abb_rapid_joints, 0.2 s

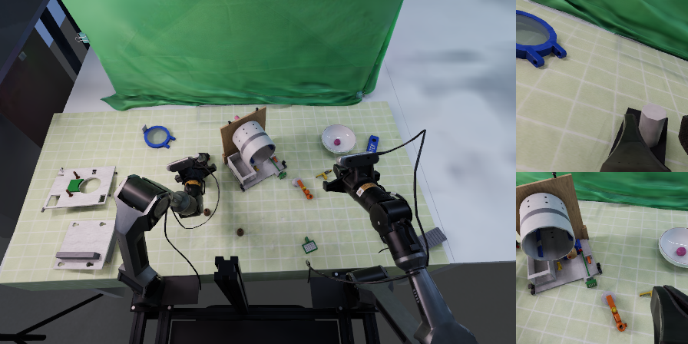R joints 10 47 -41 3 27 -4, 259 -222 255, 80 25 -55, 26 -96 -6, 0. L joints -31 111 -31 -36 -60 -10, 406 201 53, 94 5 -34, 16 -94 30, 37. Camera -136 -10 934, 49 0 -87, 1 -100 0
T_ROB_R: MoveAbsJ [10.2,46.7,-40.9,3.2,26.8,-3.6], vmax, fine, tool0;
T_ROB_R: g_MoveTo 0.0;
T_ROB_L: MoveAbsJ [-31.2,110.6,-31.3,-35.7,-60.1,-9.6], vmax, fine, tool0;
T_ROB_L: g_MoveTo 37.3;

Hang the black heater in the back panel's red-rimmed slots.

T_ROB_L: MoveAbsJ [-29.5,111.8,-33.6,-34.4,-59.2,-10.1], vmax, fine, tool0;
T_ROB_L: g_MoveTo 37.5;
